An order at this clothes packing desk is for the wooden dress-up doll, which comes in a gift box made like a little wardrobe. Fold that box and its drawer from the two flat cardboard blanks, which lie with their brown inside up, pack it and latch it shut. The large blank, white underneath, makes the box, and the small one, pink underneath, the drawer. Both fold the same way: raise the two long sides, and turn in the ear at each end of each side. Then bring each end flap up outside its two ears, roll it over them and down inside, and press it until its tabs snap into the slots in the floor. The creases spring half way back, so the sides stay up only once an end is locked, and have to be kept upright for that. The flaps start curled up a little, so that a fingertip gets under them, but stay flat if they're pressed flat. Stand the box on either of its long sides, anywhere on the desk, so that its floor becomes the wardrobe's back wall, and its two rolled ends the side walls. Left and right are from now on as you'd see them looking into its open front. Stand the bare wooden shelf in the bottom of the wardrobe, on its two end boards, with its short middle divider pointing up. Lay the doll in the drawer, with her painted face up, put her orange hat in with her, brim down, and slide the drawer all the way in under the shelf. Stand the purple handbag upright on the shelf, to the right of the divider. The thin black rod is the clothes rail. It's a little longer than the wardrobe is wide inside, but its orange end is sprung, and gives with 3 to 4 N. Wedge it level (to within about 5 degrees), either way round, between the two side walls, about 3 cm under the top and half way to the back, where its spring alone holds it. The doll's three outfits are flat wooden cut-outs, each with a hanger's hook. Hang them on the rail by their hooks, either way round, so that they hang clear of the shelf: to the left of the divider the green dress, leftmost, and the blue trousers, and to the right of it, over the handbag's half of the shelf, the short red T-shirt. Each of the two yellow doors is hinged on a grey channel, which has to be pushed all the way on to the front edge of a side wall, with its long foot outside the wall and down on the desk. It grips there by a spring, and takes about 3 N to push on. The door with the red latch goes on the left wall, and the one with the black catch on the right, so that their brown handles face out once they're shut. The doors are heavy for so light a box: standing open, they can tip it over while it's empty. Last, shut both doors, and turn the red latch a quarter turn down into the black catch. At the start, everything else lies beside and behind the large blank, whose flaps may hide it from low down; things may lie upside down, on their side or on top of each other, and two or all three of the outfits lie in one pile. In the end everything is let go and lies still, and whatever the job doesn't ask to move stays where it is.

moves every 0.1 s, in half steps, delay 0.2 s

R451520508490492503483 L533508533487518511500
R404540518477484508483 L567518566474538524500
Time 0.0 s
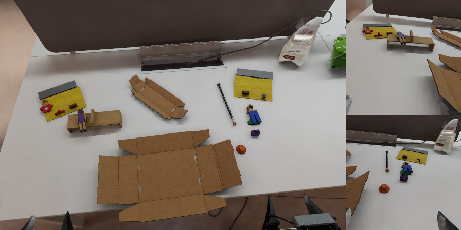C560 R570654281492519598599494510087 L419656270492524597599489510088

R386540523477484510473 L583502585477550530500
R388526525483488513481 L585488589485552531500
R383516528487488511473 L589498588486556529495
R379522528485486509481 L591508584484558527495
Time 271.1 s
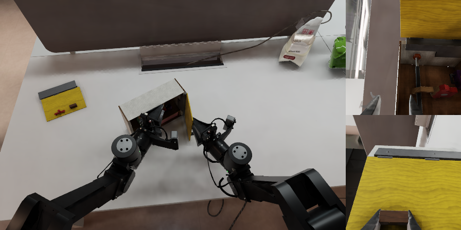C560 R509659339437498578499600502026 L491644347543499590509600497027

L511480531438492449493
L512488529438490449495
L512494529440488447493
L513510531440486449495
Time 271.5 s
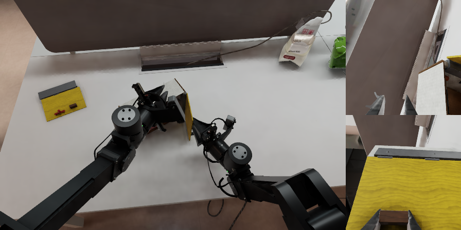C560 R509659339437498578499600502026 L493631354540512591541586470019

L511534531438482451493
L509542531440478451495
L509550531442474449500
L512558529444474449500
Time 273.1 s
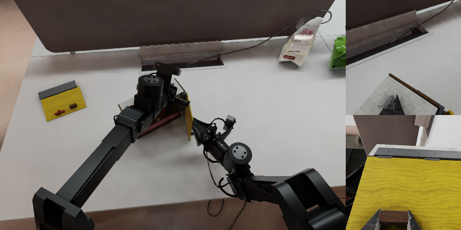C560 R509659339437498578499600502026 L499650368534548581592501461000

R496500504 L498526496492500503500
R496500506 L498526496492500503500
R496500506 L499526494492500503500
R494500505 L499524494494500501500
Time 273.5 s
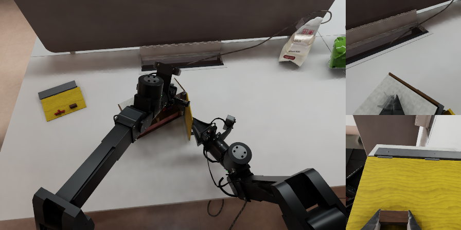C560 R509659340437497578499600503026 L499650367534548581592501461000

R496500504 L499524494494500501500
R496500502 L499522494494502503500
R496500502 L500522494492502503500
L500520494494502503500
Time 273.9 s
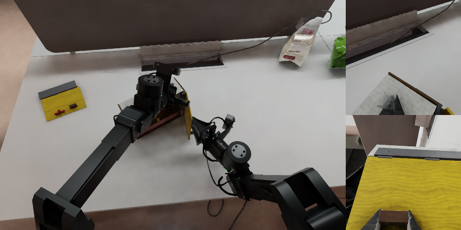C560 R509659340437497578499600503026 L498650368533548581592501461000

L500518496
L500516496
L500516496
L500516496
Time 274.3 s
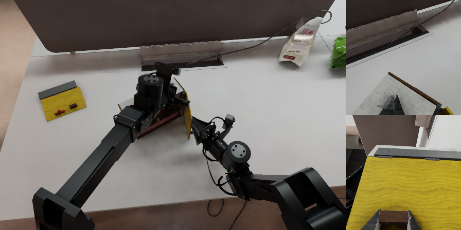C560 R509659340437498578499600503026 L498650368534548581592501461000

L500516494
L500516494
L500516494494500501500
L500516494494500501500
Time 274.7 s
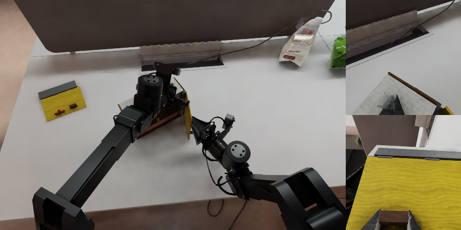C560 R508659341438498578499600503026 L498650368534548581592501461000

L500516494494502503500
L500516494494502503500
L500516494494502501500
L500516496
L500514496
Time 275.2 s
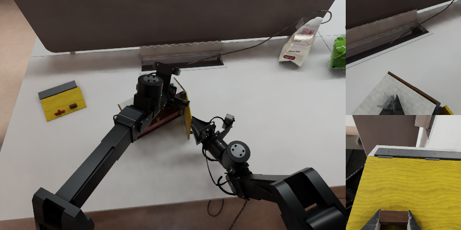C560 R508659341438498578499600503026 L498650367534548581592501461000

R500500500500500500517 L500486496
R500500500500500500517 L500458496
R502498500502500500512 L482436497498496502514
R502490500 L466412501504490498506
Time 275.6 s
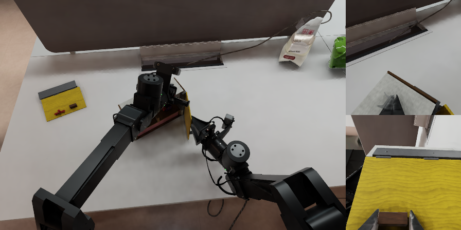C560 R508660341437499578499600501035 L498650367534552579592501460000

R502488500 L427396510508478497506
R502490500 L396380517512470495500
R470494502502496500500 L372374523517462493509
R440496503502490500500 L368382523521460492507
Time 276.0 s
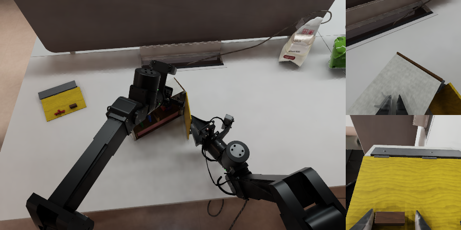C560 R508660341437498578499600501041 L491649362527563572594500465007

R421500513500486500500 L368408519519460494511
R424506526498488498500 L374430518519462494508
R443506529496490498500 L374446520518462496510
R460508527496492498500 L374452524520462496507
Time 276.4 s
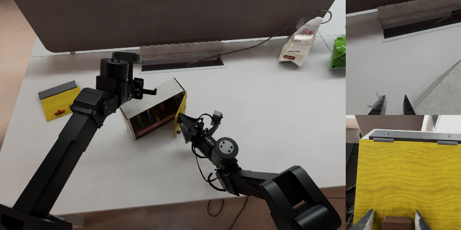C560 R497658343433496574498600503041 L465643363509567574599501487019

R472508526498494498500 L379464526524464496510
R476506526498494498500 L383474528526466496507
R485504515 L391482531526468498509
R492504503 L395488531526468498506
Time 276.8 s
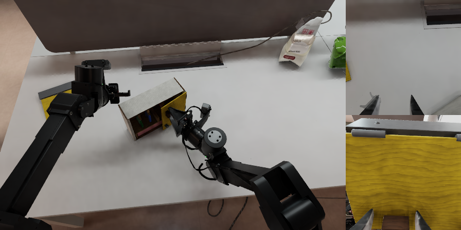C560 R490658348430496571498600503042 L441652361493571570600502508031

R496504500 L399494532528470500508
R498504500 L401502534528470500505
R498504500 L405512538528472502508
L408522539526474502505
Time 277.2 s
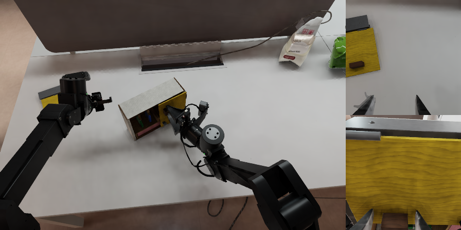C560 R489659349429497570498600502042 L422665359480573565597503526041

L413528537526474504507
L415528537526476504505
L445490540528484504500
L474450542530492504500
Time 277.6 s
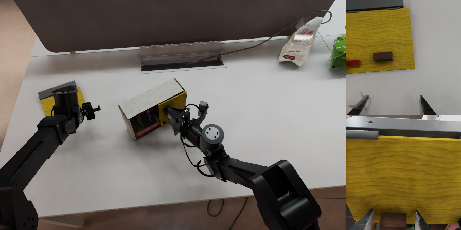C560 R488659349429498570498600502042 L406683358470574560592505539050

L490424545532494505500
L492426544530496504500
L489428539528496504500
L487428539528496504500
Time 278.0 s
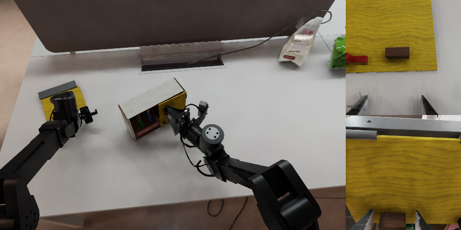C560 R488659349429498570499600502042 L402689358468574559590505543052

L489438533524496504500
L494454524518498501500
L497476512510498501500
L500490506
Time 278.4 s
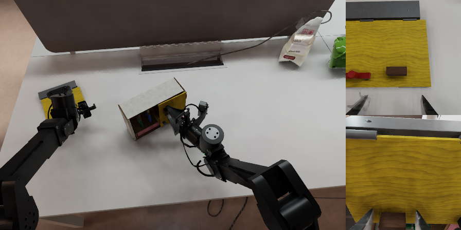C560 R488659349429498570499600502042 L401682362466568565590503544052

L498494502
L498496502
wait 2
R524500472 L495512512
R551500444500500498500 L488528523
R530478452512500477495 L484546527
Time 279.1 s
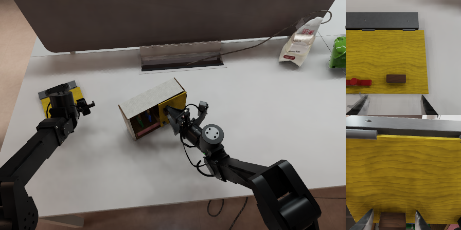C560 R489660348428499570499600501042 L401680364465565567589501545052

R494454471524500458495 L484560521
R463452481527496440490 L490548519
R455468486526496432492 L495534516
R457474490526494428490 L499522508
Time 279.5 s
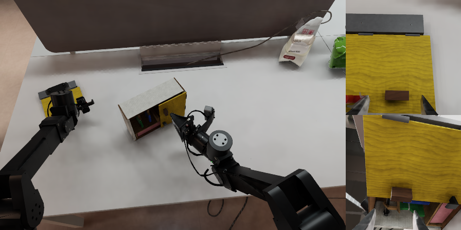C560 R491656340428505569516598509036 L397685369464565567588501547052

R460474493526492426493 L504518500
R463472491526486426490 L504516498496502500462
R463472491526484428493 L502518498496502500462
R465474489524480428491 L504480494498502500475
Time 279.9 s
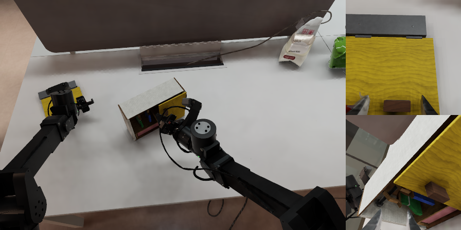C560 R482652338430525566554580527023 L396687371464564568588500547045

R465474487524478430493 L505440490498502498489
R467476487524474430493 L512420457513500487489
R467484489522472430500 L518410431532498477489
R469490487520470429491 L537422417545498464490
